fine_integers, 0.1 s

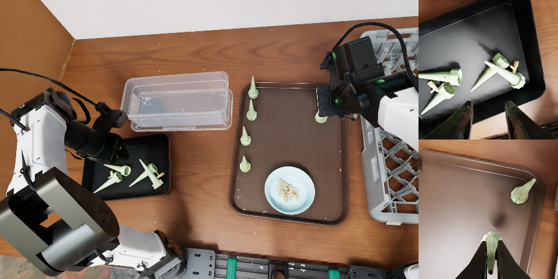R 400 -111 127, 46 15 -87, 19 -98 -7, 8. L 240 400 140, 7 -15 -99, -18 -97 14, 28. Camera 40 24 754, 37 22 -91, 10 -98 -19
39964,-11081,12690,-29195,-2456,-7434,796,23976,40034,13957,29805,-2624,1197,2788

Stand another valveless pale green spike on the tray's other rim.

40583,-13839,10596,-30181,-1191,-7802,260,23377,46348,12262,29736,-3049,-247,2828
